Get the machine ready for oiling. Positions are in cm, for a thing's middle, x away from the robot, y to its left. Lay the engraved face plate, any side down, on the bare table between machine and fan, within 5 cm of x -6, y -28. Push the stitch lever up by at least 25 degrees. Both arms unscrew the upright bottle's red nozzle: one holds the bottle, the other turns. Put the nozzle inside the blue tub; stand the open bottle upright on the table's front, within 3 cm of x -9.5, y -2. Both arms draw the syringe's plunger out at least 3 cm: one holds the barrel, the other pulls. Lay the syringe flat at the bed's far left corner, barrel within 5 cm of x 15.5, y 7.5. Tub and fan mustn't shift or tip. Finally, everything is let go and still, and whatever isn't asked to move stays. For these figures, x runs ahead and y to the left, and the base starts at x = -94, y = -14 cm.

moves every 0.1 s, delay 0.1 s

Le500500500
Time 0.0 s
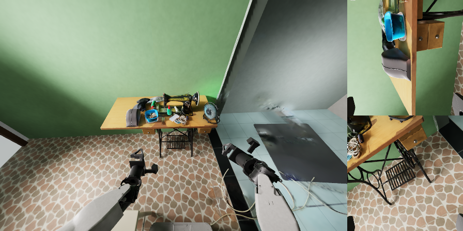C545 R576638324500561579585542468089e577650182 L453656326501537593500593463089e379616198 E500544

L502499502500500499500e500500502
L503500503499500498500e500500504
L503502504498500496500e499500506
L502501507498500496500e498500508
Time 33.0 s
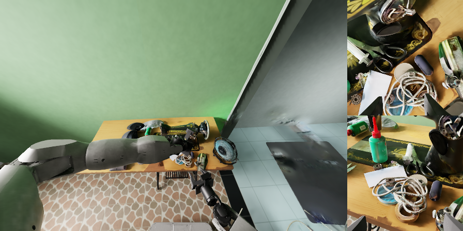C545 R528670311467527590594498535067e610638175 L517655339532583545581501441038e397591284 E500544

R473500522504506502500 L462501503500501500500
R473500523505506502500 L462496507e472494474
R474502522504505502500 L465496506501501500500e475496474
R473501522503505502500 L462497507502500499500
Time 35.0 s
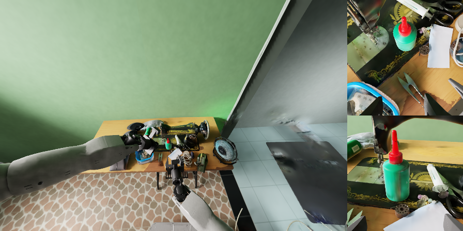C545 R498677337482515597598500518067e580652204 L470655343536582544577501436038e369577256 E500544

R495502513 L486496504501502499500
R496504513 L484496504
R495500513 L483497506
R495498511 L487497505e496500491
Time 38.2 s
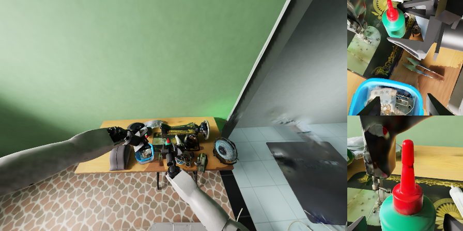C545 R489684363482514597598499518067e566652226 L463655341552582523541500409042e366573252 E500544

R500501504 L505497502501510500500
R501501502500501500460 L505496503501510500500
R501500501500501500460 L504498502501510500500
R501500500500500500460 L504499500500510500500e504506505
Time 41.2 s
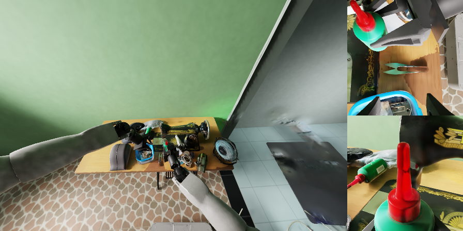C545 R488672348458514590590500543042e584652221 L468656337557582496495499400042e371577260 E500544

R503506465500487500490 L518500498501518499500
R500503466500487500490 L517500498501518499500
R501506473501490500490 L517502497500519500500
R502510479501492500490 L517501496500519499500
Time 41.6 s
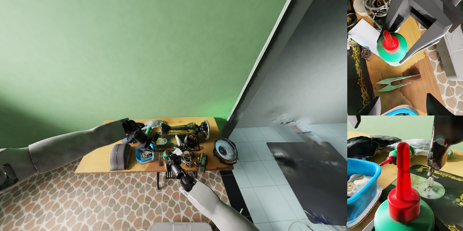C545 R488674335442514581581499558042e595650216 L473657335554582481469499405042e376579267 E500544

R502517487500496500490 L518501497501519499500e517511518
R501521492 L517501496501519499500e517512517
R501524496 L515507497500510499500
R499520497 L512514494499504500500
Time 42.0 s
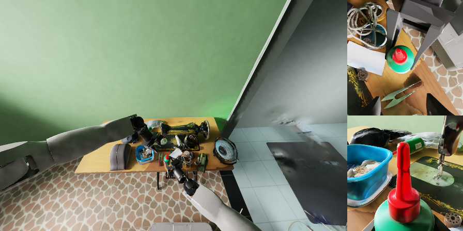C545 R489682331440515579579499561042e598649215 L480656334550581470448501415042e381581273 E500544

R497512498 L506513495
R496503499 L504511496
R497502499 L504509498
R498502500 L503506499
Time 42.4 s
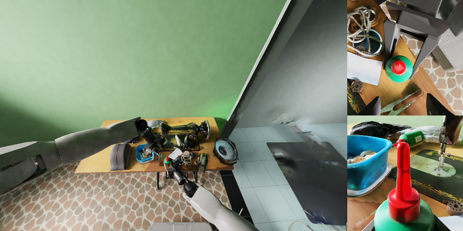C545 R489684331440514579579500561042e597649214 L481660332549581469447500415042e383584274 E500544

R498501500 L503506499e502508497
R498502499 L504507498e502509497
R498502499 L504509496
R498501500 L504508496
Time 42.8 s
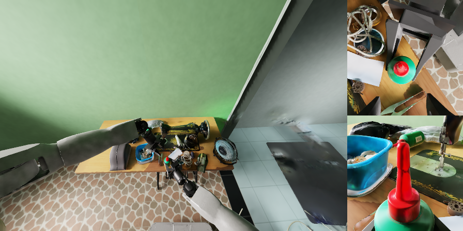C545 R488684331440513579579500561042e597650214 L482662332549581469447500415042e384586274 E500544

R499501500 L504507498
L503505499
L503504499
L502503499
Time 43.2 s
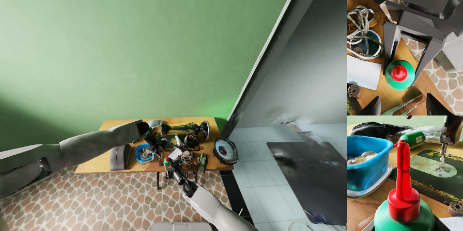C545 R488684331440513579579500561042e596650214 L483664331549581469447499415042e384586274 E500544

L501502500
hold
hold
hold
hold
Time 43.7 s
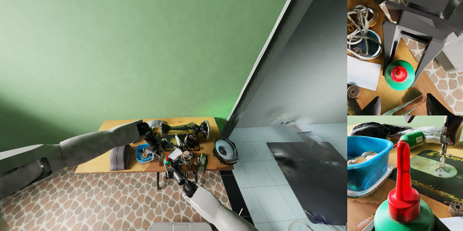C545 R488684331440513579579500561042e596650214 L483664331549581469447500415042e385587274 E500544

hold
L503507499
L506513499
L509517498
L510517496
L509516496
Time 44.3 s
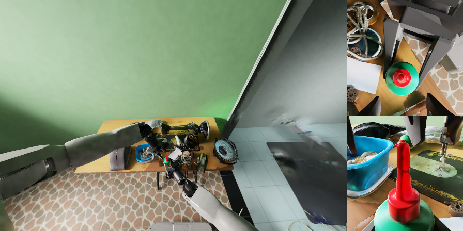C545 R488684331440513579579500561042e596650214 L486670331549582469448499415042e387589275 E500544

L508514496
L505509496
L504508497
L504507498
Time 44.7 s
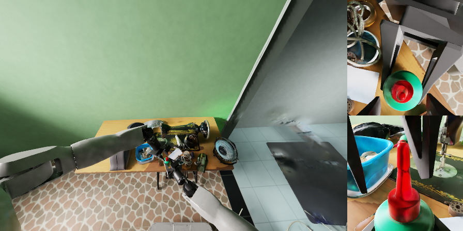C545 R488684331440513579579500561042e596650214 L488675330549582469448499415042e389592275 E500544

L503506498e502508496
L503505497e502508496
L503507495
L503506496
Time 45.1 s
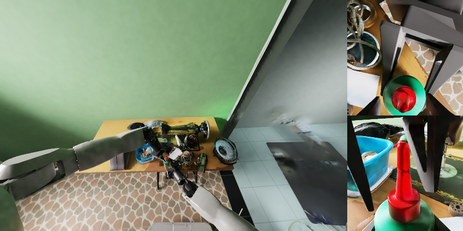C545 R488684331440513579579500561042e596650214 L490677329549582469447500415042e390594275 E500544

L503505498
L503505498
L502504499
L502503499
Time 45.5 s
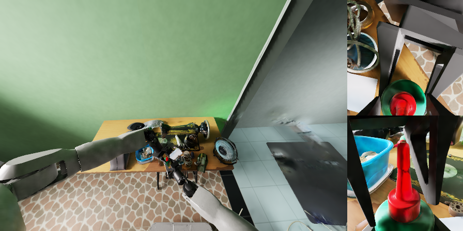C545 R488684331440513579579500561042e596650214 L490679328549582469447500415042e390595275 E500544

L501502499500500500460
L501501499500500500460
L500503498500499500472
L499504498500499500479
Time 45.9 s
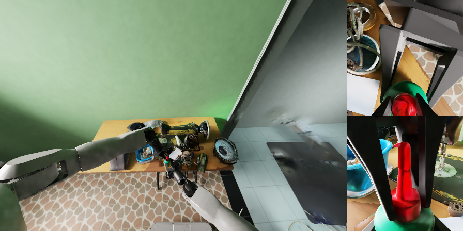C545 R488684331440513579580500560042e596650214 L491678329550581469447500415022e390595275 E500544

L499504498500499500480
L499504498500499500480
L500504498
L499504498
L499504498
L500504498
L500504498
L499504498
L499503498
L500504498
L499504498
L499503499
L500503498
L499503498
L499503499
L500504498500497501490
L500503499500495501490
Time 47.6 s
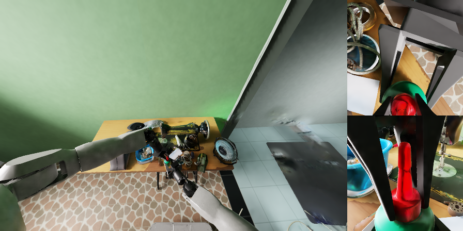C545 R488684331440513579580500561042e596650214 L491678329550581470448501415021e390595274 E500544

L500503499499491500490
L499503499499488500490
L499503499500484500490
L499503499500482500490
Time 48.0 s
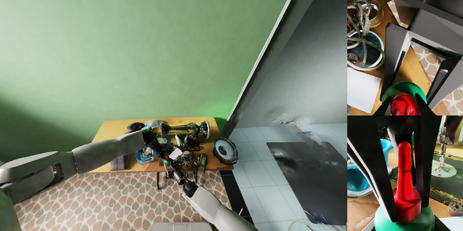C545 R488684331440513579580500561042e596650214 L491678329554581478461501408021e387595271 E500544

L499503499499482500490
L499503499499482500490
L499503500500482501490
L499503499500482500490
